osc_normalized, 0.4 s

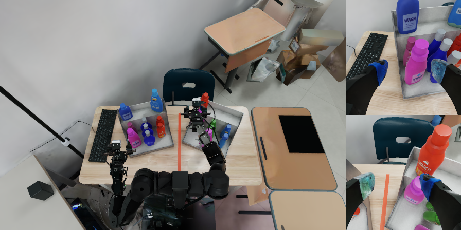R 467 -80 344, 88 2 -48, 2 -100 0, 60. L 256 329 303, 93 13 -35, 14 -99 -1, 60. Camera -180 11 1345, 51 3 -86, 3 -100 -2

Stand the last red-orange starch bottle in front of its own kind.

[0.098, -0.163, 0.070, -0.001, 0.016, -0.138, -0.33, 0.000, 0.000, 0.000, 0.000, 0.000, 0.000, -0.31]
